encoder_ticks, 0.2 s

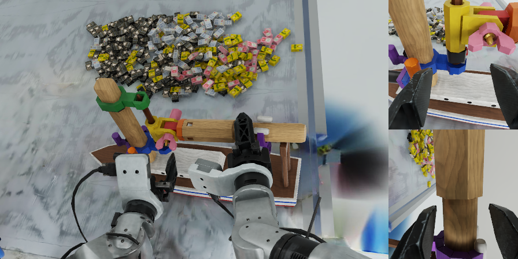R joints -33 -43 69 -9 -25 50 -21, 355 -116 179, 97 17 -19, 19 6 98, 49. L joints -14 16 -49 2 -24 2 52, 320 43 139, 97 4 -26, 4 -100 -1, 53. Camera 0 -198 717, 53 25 -81, 14 -97 -21
1675,1564,2833,1945,1761,2611,1806,49,1883,2224,1490,2069,1777,2071,2642,53

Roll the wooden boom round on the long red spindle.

1710,1627,2843,2100,1714,2543,1623,49,1883,2224,1490,2069,1777,2071,2642,53
